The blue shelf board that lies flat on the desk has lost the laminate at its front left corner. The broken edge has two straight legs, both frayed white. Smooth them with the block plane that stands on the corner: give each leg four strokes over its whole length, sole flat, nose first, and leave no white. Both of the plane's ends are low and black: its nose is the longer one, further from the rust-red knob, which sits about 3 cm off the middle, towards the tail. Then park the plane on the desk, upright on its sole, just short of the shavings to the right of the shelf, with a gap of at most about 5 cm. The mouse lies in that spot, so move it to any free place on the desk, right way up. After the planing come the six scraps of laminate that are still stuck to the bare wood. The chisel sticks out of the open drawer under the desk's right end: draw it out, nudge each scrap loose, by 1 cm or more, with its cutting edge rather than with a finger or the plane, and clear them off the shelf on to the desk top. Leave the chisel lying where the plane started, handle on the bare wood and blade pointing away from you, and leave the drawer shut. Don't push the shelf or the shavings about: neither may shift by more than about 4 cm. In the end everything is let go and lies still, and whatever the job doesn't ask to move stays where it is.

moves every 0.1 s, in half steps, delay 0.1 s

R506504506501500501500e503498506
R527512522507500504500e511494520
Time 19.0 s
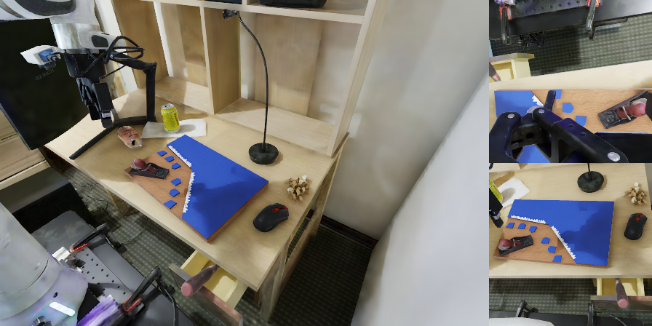C541 R408582382499597474429518568088e374484289

R559528546514500509500e525488543
R602546571522500514500e544484571
R647566583528502517500e566482597
R693586583534504517500e589484617
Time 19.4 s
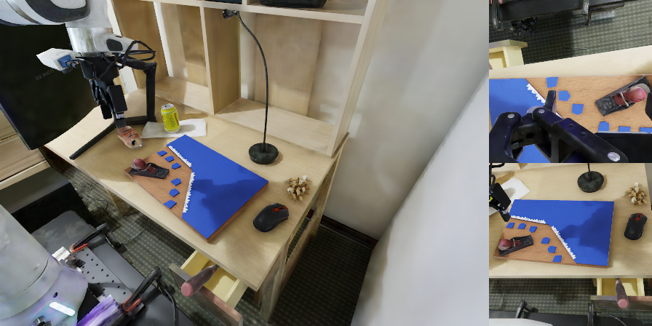C541 R419587389496599483429509569088e378483295

R734600574538506513500e613490628
R769612551538508505500e635502628
R699584533527506502500e608506594
R712592503524508496500e616516585
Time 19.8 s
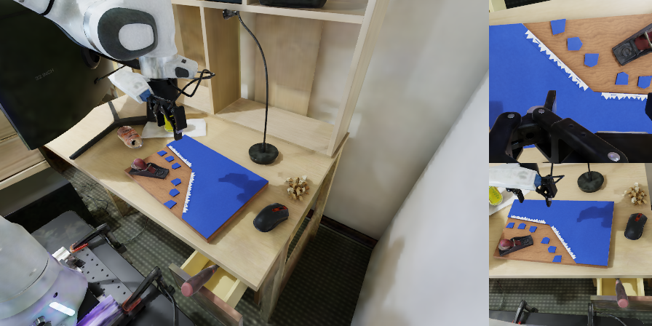C541 R449600395493600500431495573088e389481308

R729598475524510488500e623526575
R764610433523512478500e635538567
R700584439513508482500e605532551
R694590412509508480500e610540541
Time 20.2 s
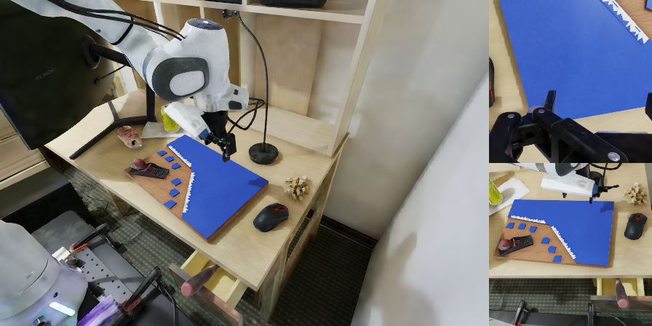C541 R483614388500599512436491576088e406484318

R678584402506506477500e607544530
R674582387503506475500e602546521
R652574383500506477500e592544514
R612554411497504483500e569536511
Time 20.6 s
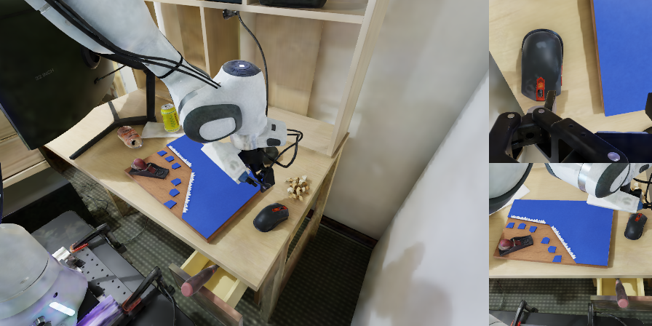C541 R508627371511599513439496579088e420489322

R567530457500500489500e542524506
R537508492502498493500
R521494510503498494500
R517490512
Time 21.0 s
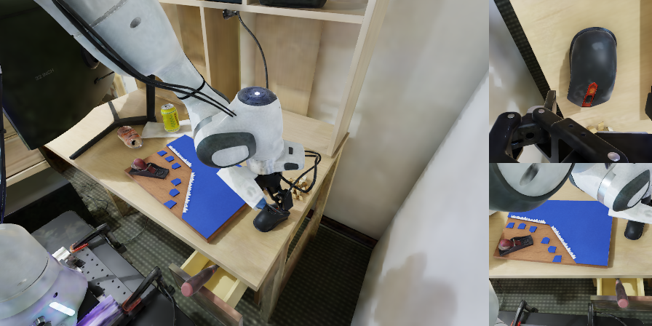C541 R517633362515598511441500580088e427493323

R514490509
R513492507
R508494506
R506496503
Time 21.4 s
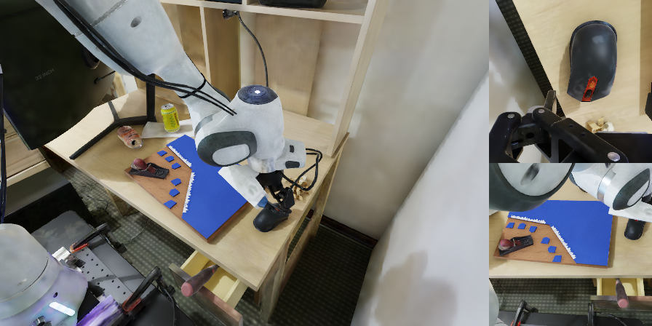C541 R518633363517598512440500580088e427493323

hold
hold
hold
hold
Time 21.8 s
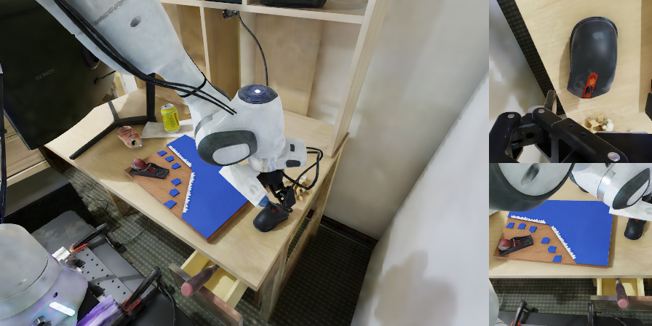C541 R519632363517598513440500580088e428494324

R499522499500502500500
R497542500500506500500
R497564500
R496576499
R497568497
R500558497
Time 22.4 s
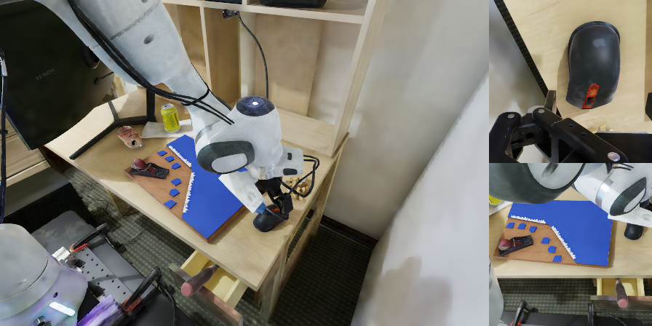C541 R518641363518598512442500581088e432497326

R504546499
R507536499
R507530502
R506524500
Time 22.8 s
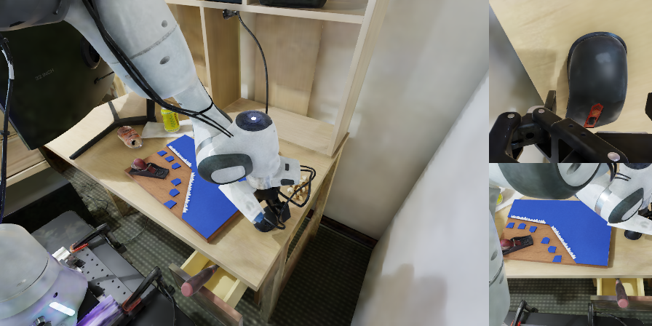C541 R518647363518598512442500582088e436500327

R506522500
R506522500
R506522500
R503522500
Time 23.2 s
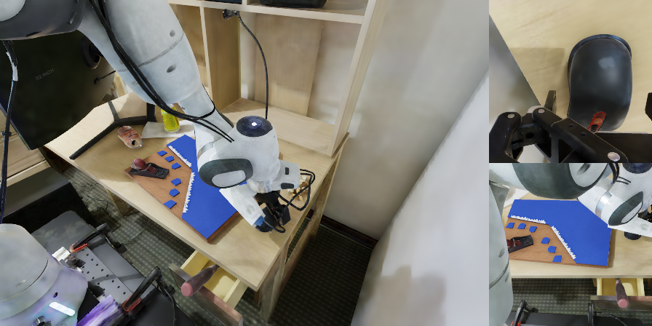C541 R518649363518598512442500582088e438502328

R503516500
R503510500
R503506500
R503502500
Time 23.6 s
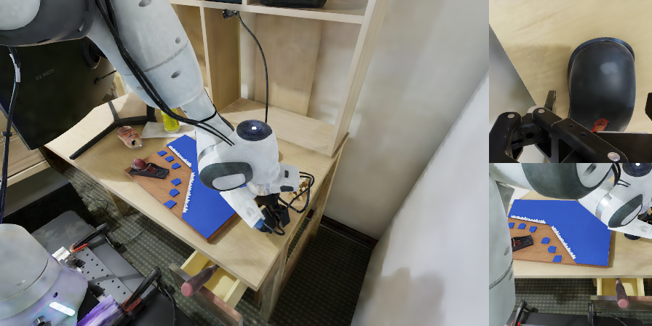C541 R518651363518598512442500582088e439503328

hold
hold
hold
hold
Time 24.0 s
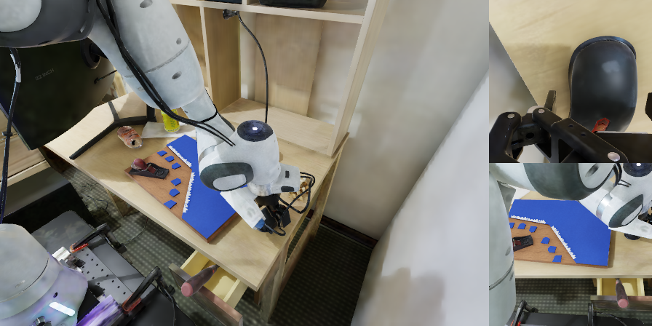C541 R518652363518598512442500582088e439503328

hold
R500500500500498500460
R500500500500500500460
R500500500500500500460
R500500500500500500460
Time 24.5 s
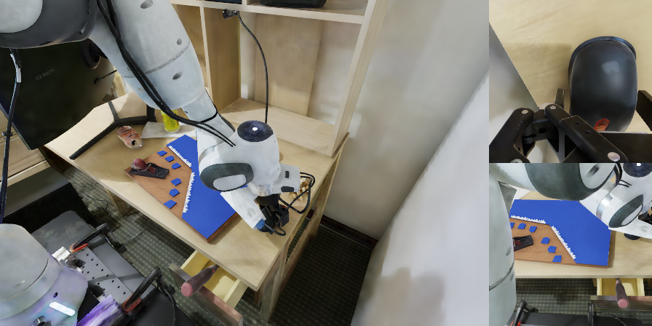C541 R518652363518598512442500581070e440503328

R500500500499500501460
R500500500499500501460
R500500500499500501460
hold
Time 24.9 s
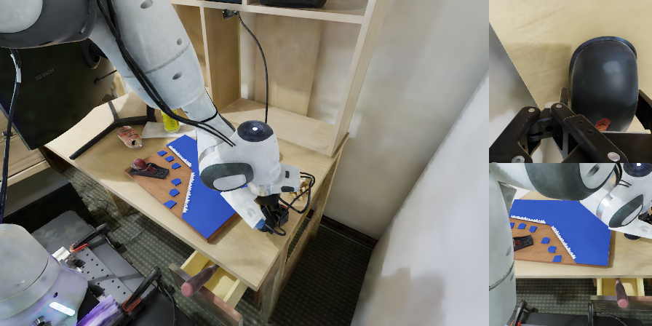C541 R519652363518598512442500581066e440503328

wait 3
R499482499499492501490
R496464499499486501490
R493452493500470500490
R487442487500458500490
R479444476501450501490
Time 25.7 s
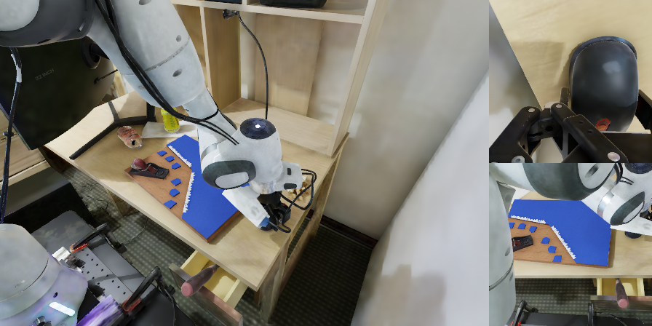C541 R519649364516598513434501575066e439502326

R471448467501446501490
R458460457500444500490
R450468451500442500490
R443476450500442500490
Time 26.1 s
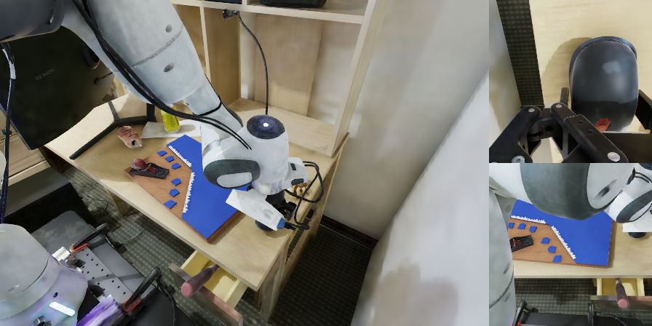C541 R518646360512598517418500558066e438499320

R441478448500442500490
R441478448499442499490
R444478448500444497490
R443476450500444497490
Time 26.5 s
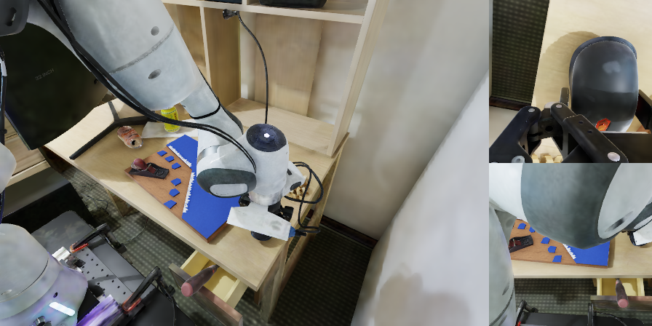C541 R512645353506598520404500529066e437497312

R443476450500444500490
R443476450500444500490
R444476448499444499490
R446478450500442497490
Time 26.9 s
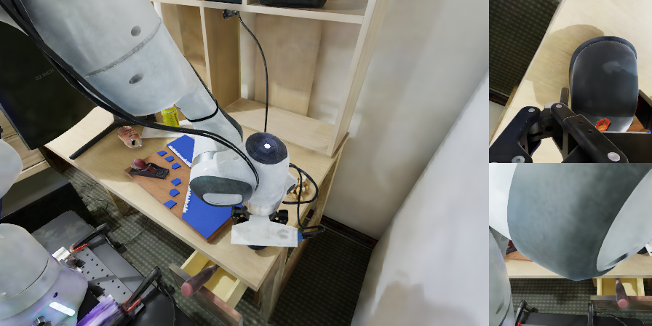C541 R506645347500598522400499505066e435495308

R446480450500442497490
R448488453499442499490
R454494455497442497490
R462506464497444497490
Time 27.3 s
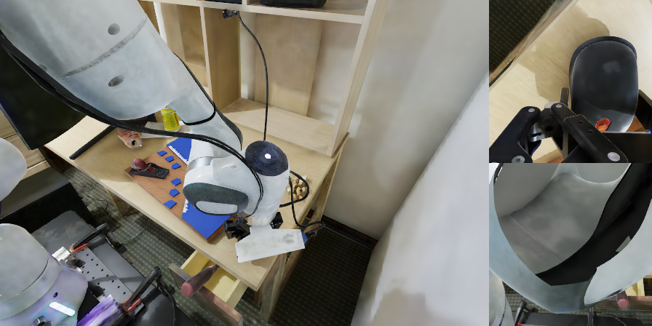C541 R500645341494597522403499474066e433494305

R469510474497450497490
R475512483499458499490
R482514490500468500490
R487516493500474500490
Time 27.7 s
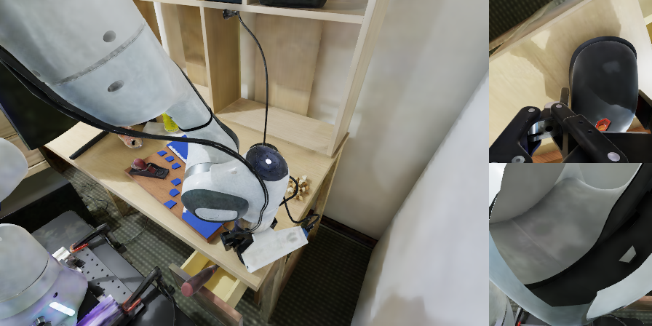C541 R498647338490598519410500456066e434494304

R492518494500480500490
R494518494500486500490
R500518494501490499490
R503514494501494499490
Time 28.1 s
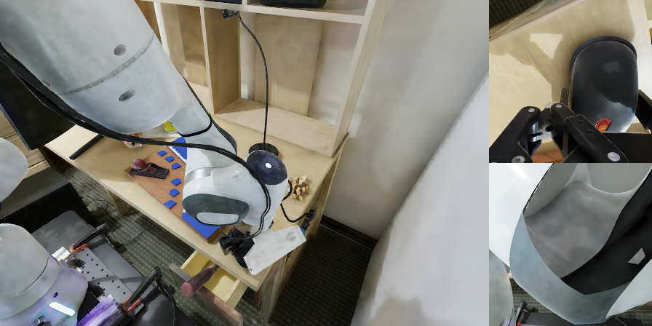C541 R495650338488598518415499448066e436496303

R506508494
R507502493
R507500493
R506498494
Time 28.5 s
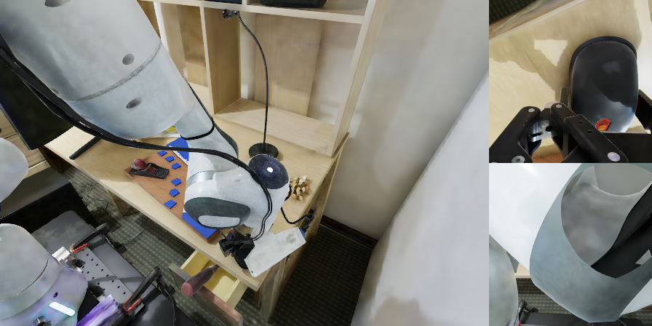C541 R495651338487597518415499447065e437496303

R504498496
hold
hold
hold
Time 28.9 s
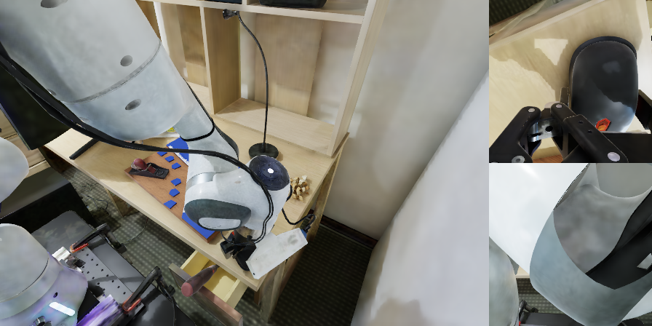C541 R496651337488598518416500446065e437496302

hold
hold
R496502499
R497502497
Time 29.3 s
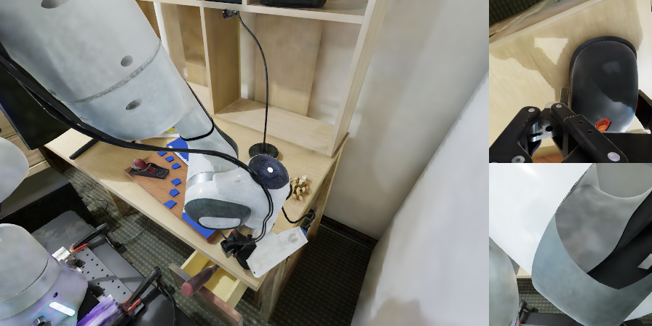C541 R496651337488598519416500446065e437496302

R497500497
hold
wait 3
R500498500499500499514
R500498500499500499513
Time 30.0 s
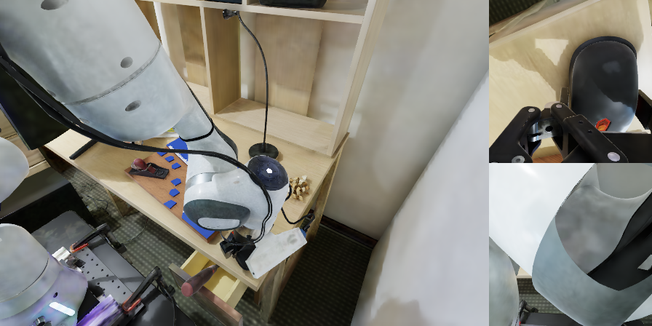C541 R496651337488598519416500446065e437496302

R500498500499500499513
R497498500500500500505
hold
hold
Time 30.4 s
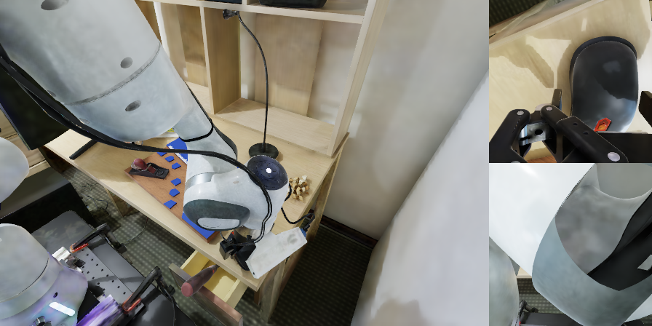C541 R496652337489598518416500446077e437496302

hold
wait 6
R499476501
R499454504
R487436518497500500500
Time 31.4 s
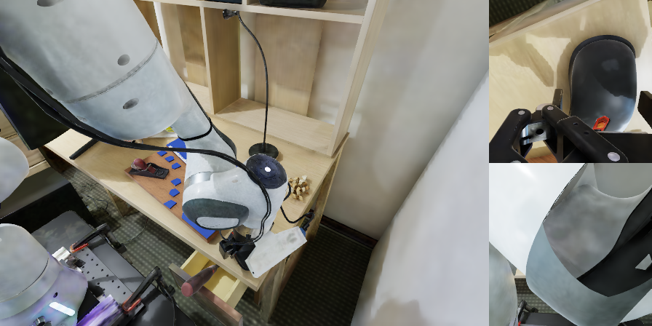C541 R496650337489598518416501446077e436496302

R473426532496498501500
R455430546496496501500
R444438554494496500500
R434450558494494500500
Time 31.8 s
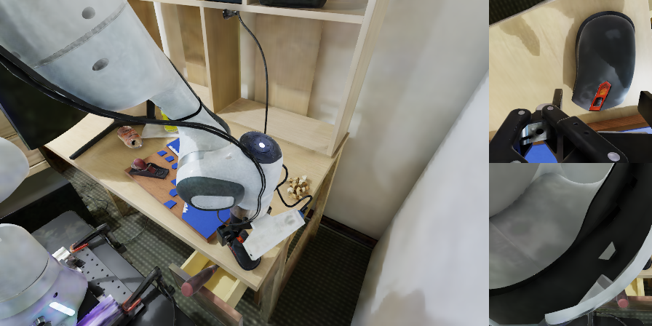C541 R494642342491598517418502443077e428491305

R428458561493492501500
R424466560494488500500
R423472558494486500500
R421476557494486500500
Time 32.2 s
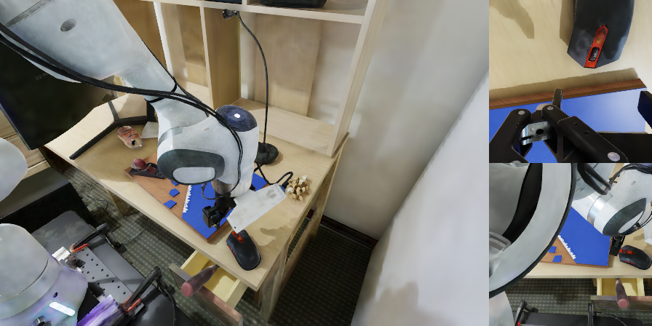C541 R484636353491599514423502437077e418487311

R423480555496486499500
R423480555496486499500
R424480557496484499500
R426480558497484497500
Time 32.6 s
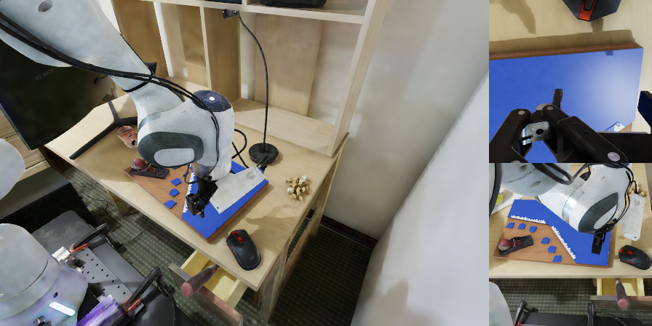C541 R472634361491599511429501430077e409484315

R427480560497484497500
R427480560497484497500
R428480561497484497500
R427480563497484497500
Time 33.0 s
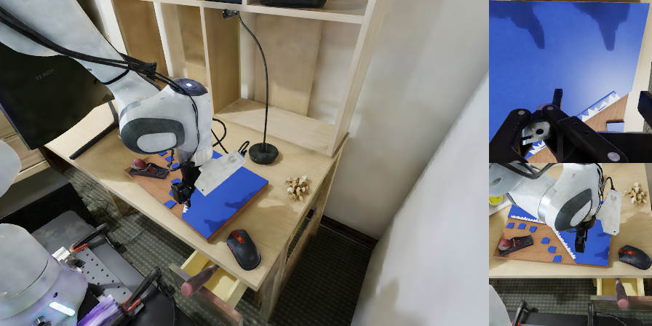C541 R463633368492599509436502424077e403483317

R426480564497484497500
R426480564497484497500
R423480564497484497500
R423480564497484497500
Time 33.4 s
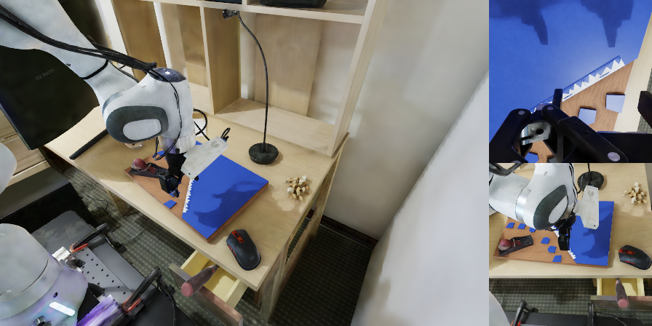C541 R452631376493600507444502417077e396483319

R423480564497486497500
R423480564496486499500
R421480565496486499500
R421478565497484500500
